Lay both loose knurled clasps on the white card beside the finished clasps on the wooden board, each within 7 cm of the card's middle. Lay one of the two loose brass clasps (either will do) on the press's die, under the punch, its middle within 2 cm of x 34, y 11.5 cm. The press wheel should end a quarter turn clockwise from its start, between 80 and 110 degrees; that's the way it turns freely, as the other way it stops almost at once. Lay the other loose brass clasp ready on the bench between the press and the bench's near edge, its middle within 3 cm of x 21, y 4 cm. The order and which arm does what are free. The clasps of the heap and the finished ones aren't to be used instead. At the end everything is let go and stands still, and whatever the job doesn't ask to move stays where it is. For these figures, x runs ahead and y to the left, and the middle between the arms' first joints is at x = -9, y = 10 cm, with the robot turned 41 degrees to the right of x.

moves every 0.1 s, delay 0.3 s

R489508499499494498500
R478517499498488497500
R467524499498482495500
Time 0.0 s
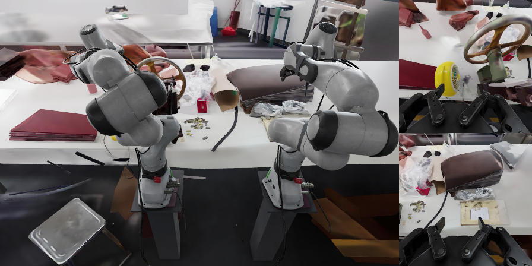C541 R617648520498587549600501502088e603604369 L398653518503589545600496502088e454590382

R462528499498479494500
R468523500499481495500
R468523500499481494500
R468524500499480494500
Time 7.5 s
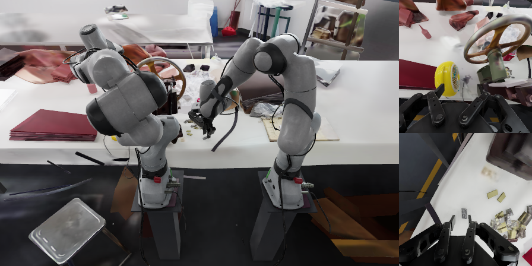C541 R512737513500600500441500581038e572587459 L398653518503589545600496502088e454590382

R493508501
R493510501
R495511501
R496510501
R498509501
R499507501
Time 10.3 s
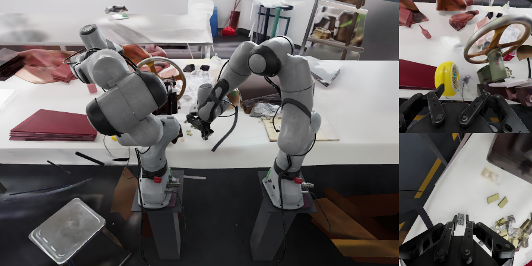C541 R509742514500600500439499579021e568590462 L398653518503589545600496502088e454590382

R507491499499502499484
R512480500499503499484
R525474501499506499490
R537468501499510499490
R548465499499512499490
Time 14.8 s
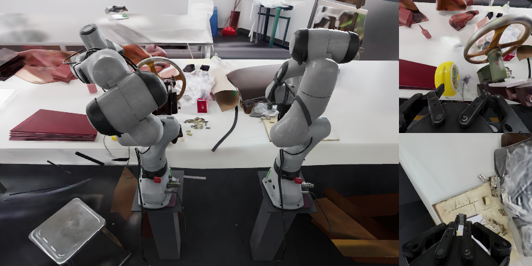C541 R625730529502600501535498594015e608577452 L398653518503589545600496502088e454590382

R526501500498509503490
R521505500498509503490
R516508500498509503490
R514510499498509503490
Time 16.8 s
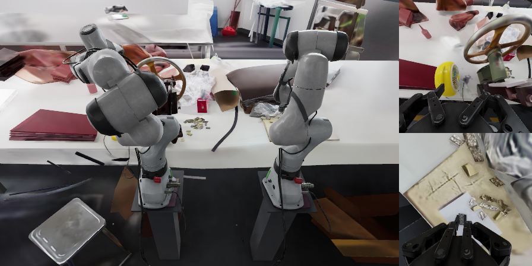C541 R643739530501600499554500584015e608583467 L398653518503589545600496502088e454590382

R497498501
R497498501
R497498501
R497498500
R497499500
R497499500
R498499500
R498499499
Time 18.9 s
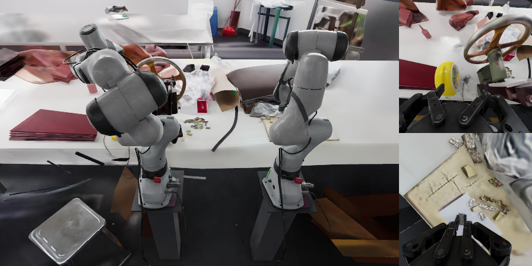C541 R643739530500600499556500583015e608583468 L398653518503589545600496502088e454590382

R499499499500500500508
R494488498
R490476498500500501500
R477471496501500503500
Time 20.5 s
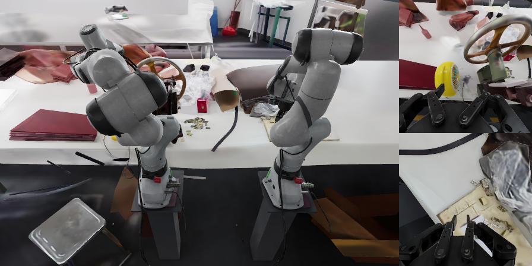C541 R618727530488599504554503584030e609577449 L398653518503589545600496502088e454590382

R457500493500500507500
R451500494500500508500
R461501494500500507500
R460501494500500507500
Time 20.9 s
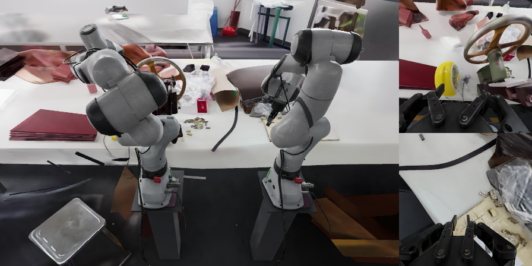C541 R606726529480598505555507583030e607576448 L398653518503589545600496502088e454590382

R458501493500500507500
R452501493501499508500
R461501493500499506500
R461502493500499506500
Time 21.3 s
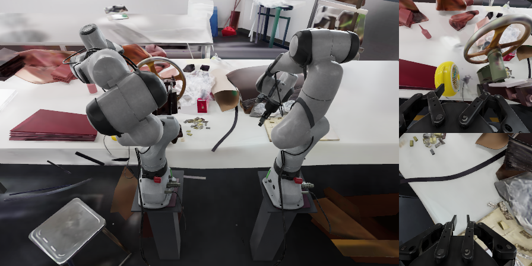C541 R593726529473596506555510583030e606576447 L398653518503589545600496502088e454590382

R460502494500500507500
R454503494500500508500
R463503494500499506500
R461504495500499506508
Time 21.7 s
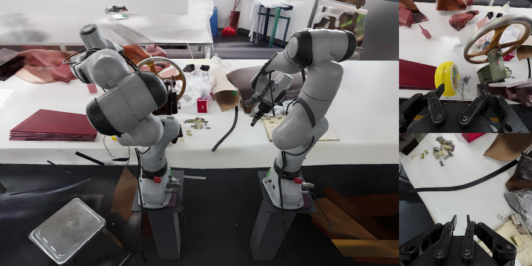C541 R581726528466594507554514583030e604576447 L398653518503589545600496502088e454590382

R459505496500500506508
R454506497500500507507
R463507499499499505500
R462508499499499505500
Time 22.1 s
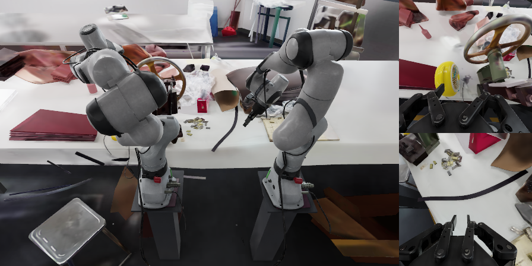C541 R569725526458590509553516583035e602576447 L398653518503589545600496502088e454590382

R459509500499499505500
R453509500500499506500
R462510500499499504500
R461511499500499504500
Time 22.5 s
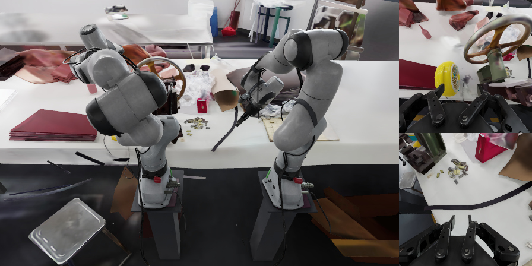C541 R558724525452587510552519583038e599576448 L398653518503589545600496502088e454590382

R459511499500499504500
R453510499501499504500
R462511499
R461511499501499501500
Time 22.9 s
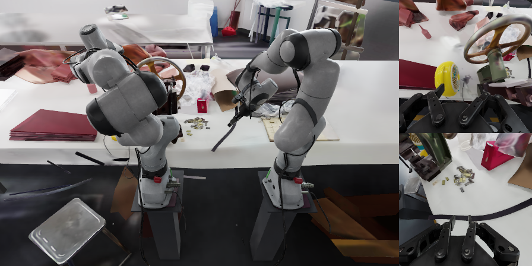C541 R546724524446584511551521583038e595577449 L398653518503589545600496502088e454590382

R460512500501499501500
R455512500502500500500
R465513500
R464514500503500497500
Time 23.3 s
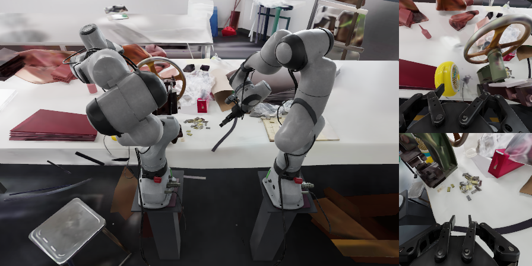C541 R533723523442580513549523584038e591578451 L398653518503589545600496502088e454590382

R462514500504500496500
R456514500505500496500
R465515500503499496500
R463516499504499494500
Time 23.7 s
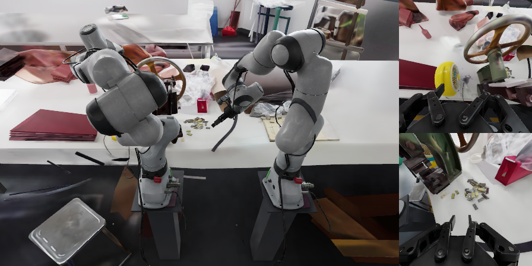C541 R522723522439578515548521585038e587579452 L398653518503589545600496502088e454590382

R462516501505500493500
R456515500507500492500
R464515499505500493500
R463517499505499493500
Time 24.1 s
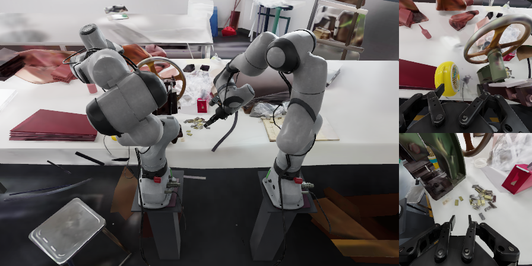C541 R510722522440578518548517586038e581581454 L398653518503589545600496502088e454590382

R464519500505500493500
R464519502506500493500
R467519501505500493500
R475525502504500494500
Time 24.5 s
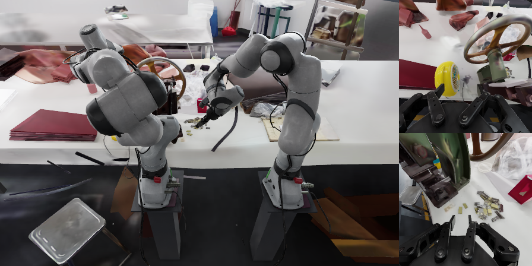C541 R498722521442578523548510587038e575584454 L398653518503589545600496502088e454590382

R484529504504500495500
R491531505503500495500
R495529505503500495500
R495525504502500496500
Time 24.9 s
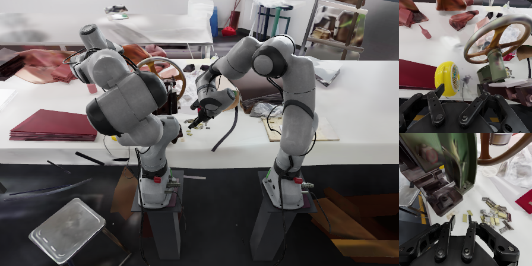C541 R488724520443578527548505588038e568587455 L398653518503589545600496502088e454590382

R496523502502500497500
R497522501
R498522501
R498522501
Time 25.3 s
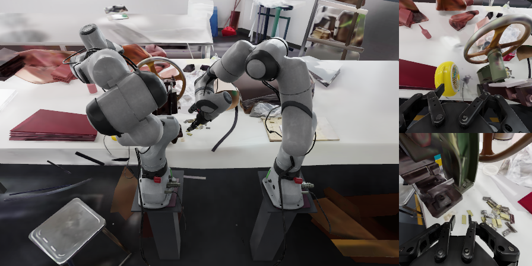C541 R487728521445578529548502588038e563590456 L398653518503589545600496502088e454590382

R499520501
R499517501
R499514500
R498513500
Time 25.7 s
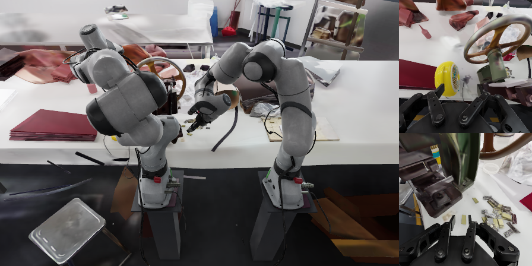C541 R486731521445578530548501588038e561592456 L398653518503589545600496502088e454590382

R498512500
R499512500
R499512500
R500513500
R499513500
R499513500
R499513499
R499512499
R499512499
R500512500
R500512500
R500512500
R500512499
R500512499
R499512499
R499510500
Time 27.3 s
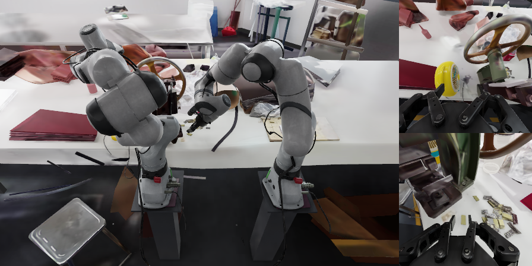C541 R486732521445578530548501588038e560592456 L398653518503589545600496502088e454590382

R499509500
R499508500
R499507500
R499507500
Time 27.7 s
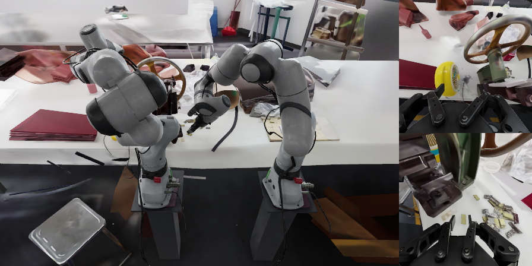C541 R486733521446579530548500588038e559593456 L398653518503589545600496502088e454590382

R499507500
R499512501
R500516502
R500518503
R500519503
R499517502
R499516502
R499513501
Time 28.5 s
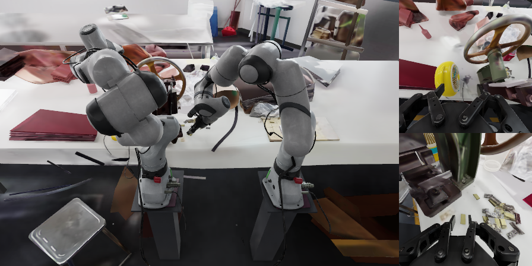C541 R486735521446579530548500588038e558594457 L398653518503589545600496502088e454590382

R499511500e488507494
R499510500e489506493
R499509499
R499509498
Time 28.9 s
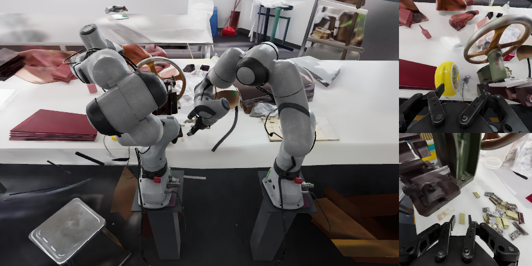C541 R486739522446579530548500588038e556596457 L398653518503589545600496502088e454590382

R500509498
R500509499
R500509500
R500509499
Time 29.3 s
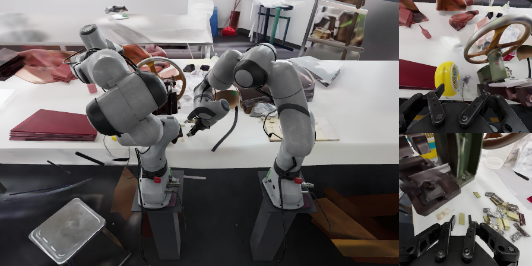C541 R486740522446579530547498588038e554597456 L398653518503589545600496502088e454590382

R500510499
R500508499
R500508499e492505495
R500508499e492505495
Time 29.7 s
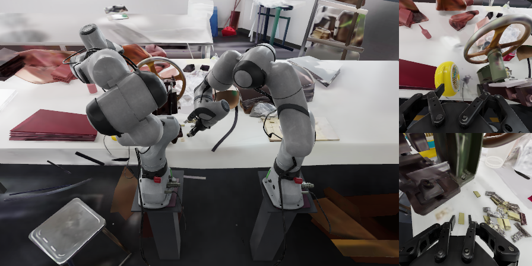C541 R486741522446579530547499588038e553597456 L398653518503589545600496502088e454590382

R500508498
R500508497
R500508497
R501508497
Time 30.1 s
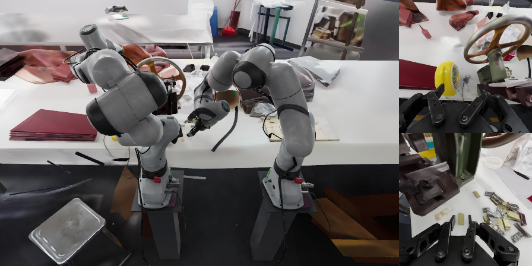C541 R486741523446578530547498588038e553598455 L398653518503589545600496502088e454590382

R501508497
R501508497
R501508497
R501508497
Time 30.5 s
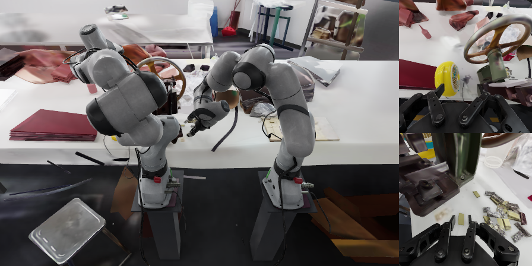C541 R486741522446578531548499588038e552598455 L398653518503589545600496502088e454590382

R501506498499499499461
R501505498499499499461
R501504497499499499463
R502505496499499499473
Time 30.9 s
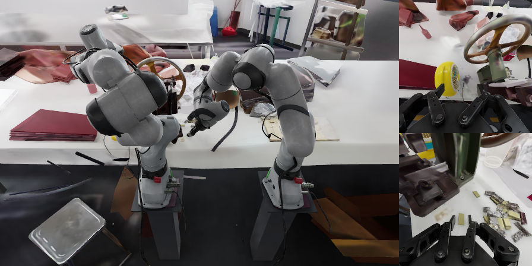C541 R486741522446578531549499587037e552598454 L398653518503589545600496502088e454590382

R502505496499499499482
R502505496499499499485
R501492496499497500485
R501480497499496501485
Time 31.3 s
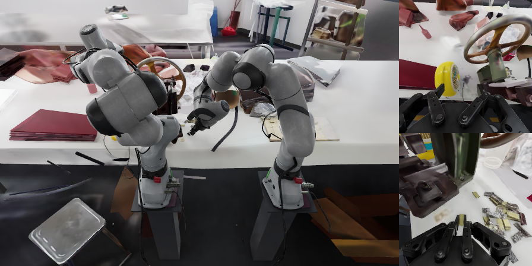C541 R485741523446578531549499587015e552598455 L398653518503589545600496502088e454590382

R500468495499490505490
R500456494500484509490
R501450492501480513490
R504448491501478515490
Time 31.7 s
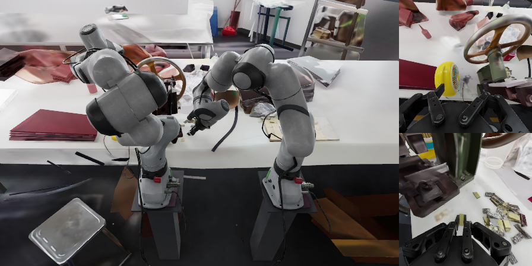C541 R485740523445579529546499589015e553597455 L398653518503589545600496502088e454590382

R506449488501477516490
R506451486501477516490
R505452485501477516490
R504452486502476516490
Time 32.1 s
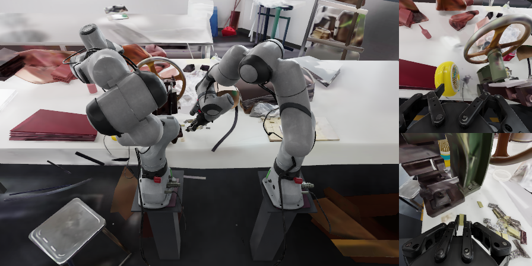C541 R483732523433572517528502596015e560593457 L398653518503589545600496502088e454590382

R502453487503476516490
R500454488504476515490
R492458487504478514490
R483462487504480514490
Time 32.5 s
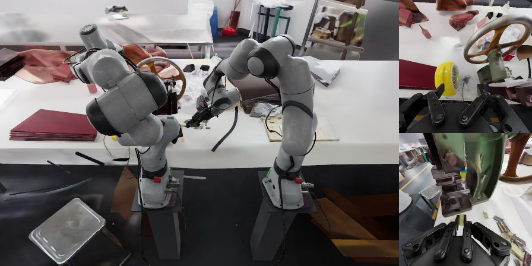C541 R482722520421562499504506600015e568589459 L398653518503589545600496502088e454590382

R474471490504485510490
R469481493505490507490
R468490495504494504490
R468496494504496503490
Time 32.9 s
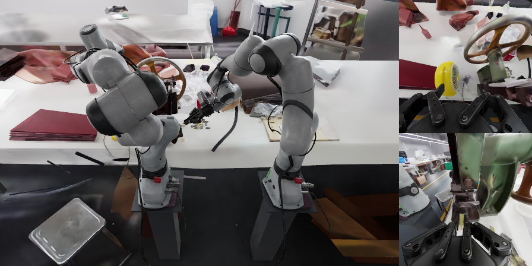C541 R479713515416551482482505598015e571588460 L398653518503589545600496502088e454590382

R470498496503498502490
R472498500503499502490
R475498503503501502490
R477498505503502502490
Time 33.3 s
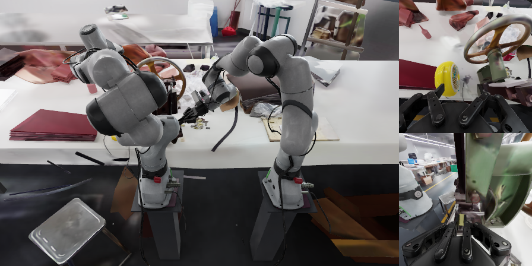C541 R471711512416548477475503597015e569589461 L398653518503589545600496502088e454590382

R479498506503502501490
R481498506503502501490
R482497506503502501490
R483497506503503501490
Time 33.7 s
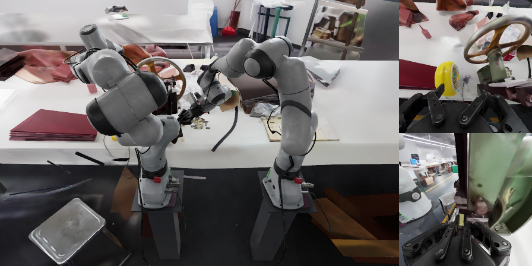C541 R465712509416547475473503596015e565591461 L398653518503589545600496502088e454590382

R487496507503503501490
R488495507503503501490
R489494507503502501490
R488494507503502501490
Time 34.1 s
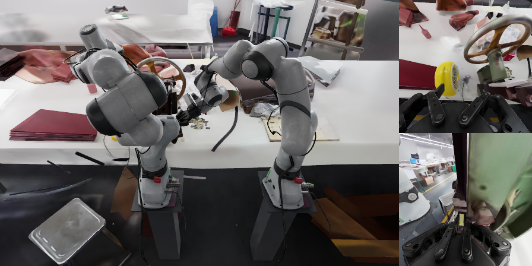C541 R461713509416548475473503596015e563593461 L398653518503589545600496502088e454590382

R488495506502502501490
R488496505502502501490
R488497505502503501490
R490497504502503500490
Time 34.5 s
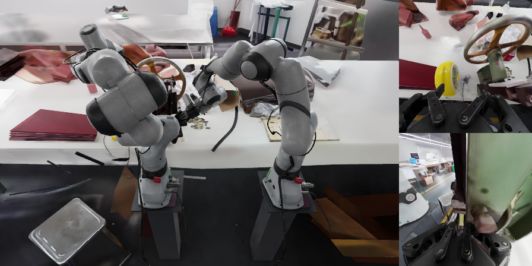C541 R459713509416547475473502596015e562593461 L398653518503589545600496502088e454590382

R491498504502502500490
R492498504
R493498504
R493499504
